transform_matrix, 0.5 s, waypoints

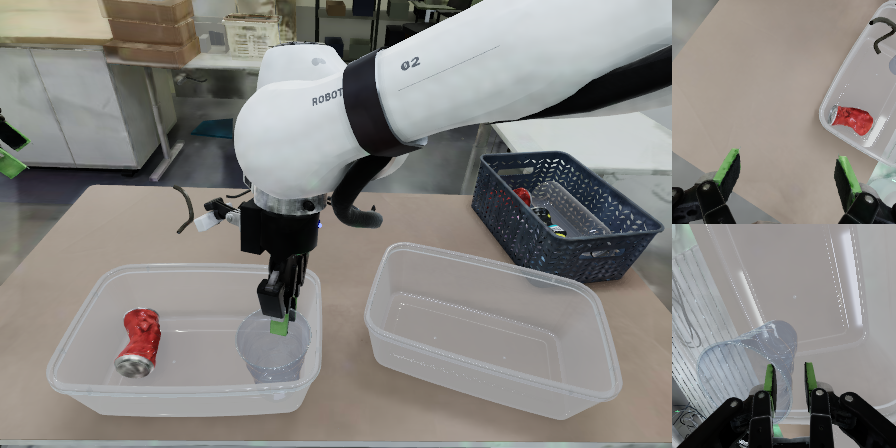R 264 68 101, -26 6 -96, 93 -24 -27, 29. L 388 419 270, 17 -47 -87, -88 -47 8, 83. Camera -94 20 545, 79 -4 -61, -2 -100 4
right matrix: 0.253 0.932 -0.260 0.264 0.967 -0.245 0.065 0.068 -0.003 -0.268 -0.963 0.101; gripper: 0.029
left matrix: 0.447 -0.878 0.170 0.388 -0.747 -0.471 -0.469 0.419 0.492 0.082 -0.867 0.270; gripper: 0.083

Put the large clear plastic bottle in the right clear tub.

right matrix: 0.292 0.928 -0.233 0.286 0.956 -0.290 0.046 0.048 -0.024 -0.236 -0.971 0.175; gripper: 0.031
left matrix: 0.446 -0.879 0.169 0.388 -0.747 -0.470 -0.470 0.419 0.492 0.083 -0.867 0.270
